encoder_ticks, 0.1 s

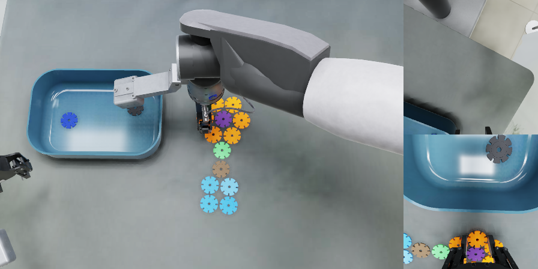R joints 77 6 -108 -67 33 54 47, 417 27 19, 0 0 -100, 100 4 0, 33. L joints -114 88 132 -122 17 -27 -73, 269 327 123, 0 0 -100, -46 89 0, 40. Camera 147 -3 864, 27 4 -96, 4 -100 -3
2925,2113,816,1284,2423,2663,2585,33,756,3044,3552,657,2243,1746,1219,40

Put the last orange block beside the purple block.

2925,2113,816,1284,2423,2663,2585,30,756,3044,3552,657,2243,1746,1219,41
